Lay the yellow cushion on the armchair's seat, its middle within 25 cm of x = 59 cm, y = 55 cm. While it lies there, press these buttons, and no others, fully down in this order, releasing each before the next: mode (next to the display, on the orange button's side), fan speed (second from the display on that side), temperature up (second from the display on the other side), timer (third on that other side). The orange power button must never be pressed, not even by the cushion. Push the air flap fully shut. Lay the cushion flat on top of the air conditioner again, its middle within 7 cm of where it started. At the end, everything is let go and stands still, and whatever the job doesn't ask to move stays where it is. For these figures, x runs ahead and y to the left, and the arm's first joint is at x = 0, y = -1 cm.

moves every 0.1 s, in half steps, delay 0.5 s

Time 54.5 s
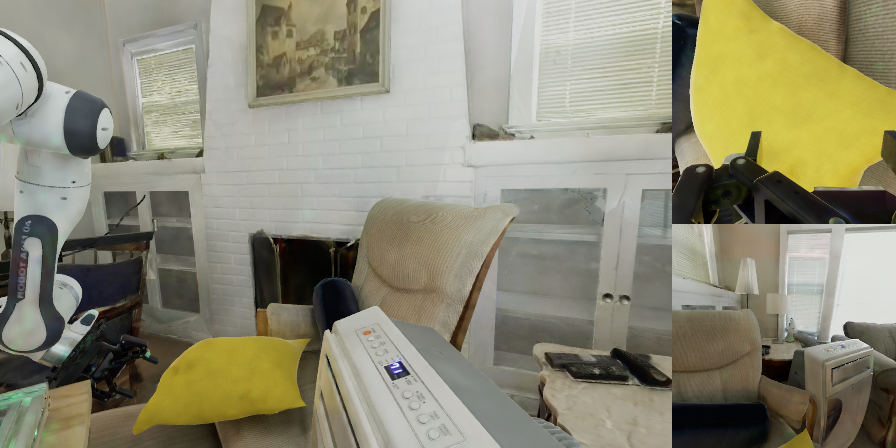C508 R382628449568563538445578469088e379479393

R477554486515504475500
R484540490513504479500
R489532491511506480500
R494524493511508482500e455568468
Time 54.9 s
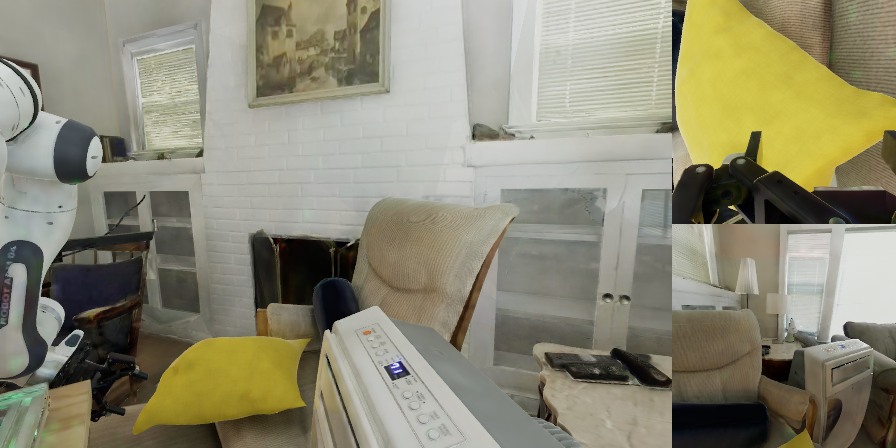C508 R377637447570558541450582471088e372490392

R496520493509508483500e457562469
R495516489509508483500
R492514486507508483500
R493514483506508486500
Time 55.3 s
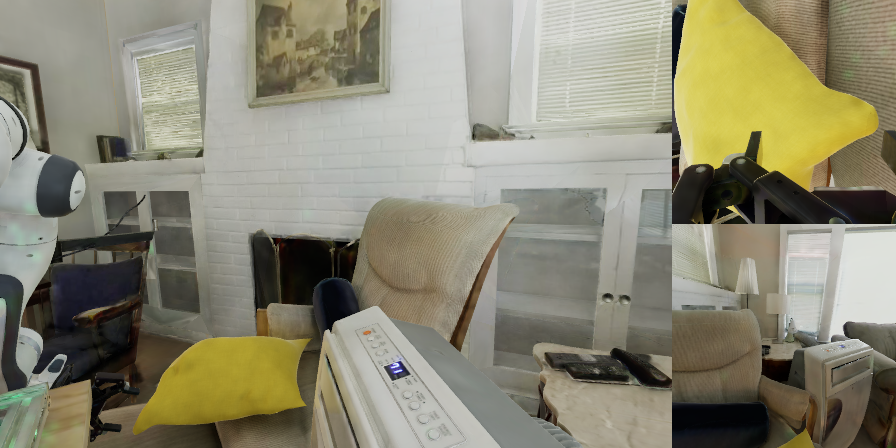C508 R374645446575548546459588476088e365504390

R495516483506508486500
R497510484502508487500
R499504484501508489500
R499500482500508492500
